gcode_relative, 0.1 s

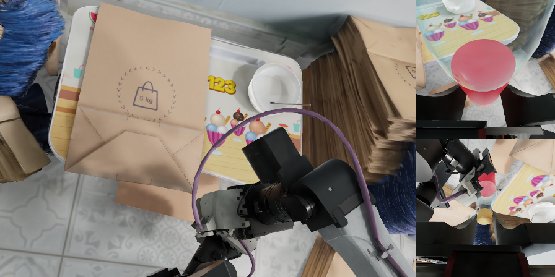R 213 -160 413, 0 0 -100, 99 11 0, 34. L 222 -168 230, 75 -64 -18, -65 -76 -2, 62. Camera 146 196 1104, 26 -34 -90, -8 -94 33

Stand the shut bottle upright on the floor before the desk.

T1 G91 G1 X0.1 Y0.8 Z-0.3 A0.4 B0.1 C-0.8 S0.0
T2 G91 G1 X0.0 Y0.0 Z0.0 A0.0 B0.0 C0.0 S20.8
